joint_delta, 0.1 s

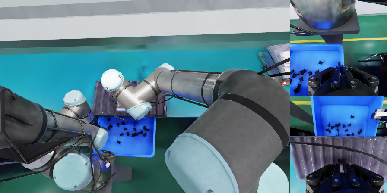R joints 135 -64 111 -145 -99 44, 351 175 27, 21 -1 -98, 0 100 -1, 12. L joints 71 -80 162 -155 -100 -17, 161 339 -72, -35 -6 -94, 1 100 -7, 5. Camera 2 3 867, 38 10 -92, 4 -99 -9

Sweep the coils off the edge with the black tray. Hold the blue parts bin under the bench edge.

R504496505494498503488 L500500500500500500495
